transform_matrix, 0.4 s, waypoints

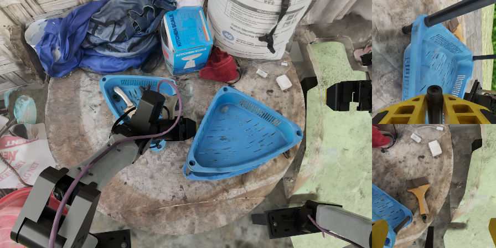R 277 -362 302, 46 -2 -89, -4 -100 0, 94. L 295 -6 99, 10 -85 -52, -28 -53 80, 15. Camera 65 92 832, 32 -10 -94, -12 -99 7
right matrix: 0.886 -0.039 0.462 0.277 -0.033 -0.999 -0.021 -0.362 0.462 0.004 -0.887 0.302; gripper: 0.094
left matrix: 0.956 -0.279 0.095 0.295 -0.069 -0.527 -0.847 -0.006 0.286 0.803 -0.523 0.099; gripper: 0.015

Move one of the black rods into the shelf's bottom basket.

right matrix: 0.886 -0.039 0.462 0.277 -0.033 -0.999 -0.021 -0.361 0.462 0.004 -0.887 0.302
left matrix: 0.886 -0.437 0.154 0.292 -0.094 -0.494 -0.864 -0.028 0.454 0.751 -0.479 0.090; gripper: 0.008
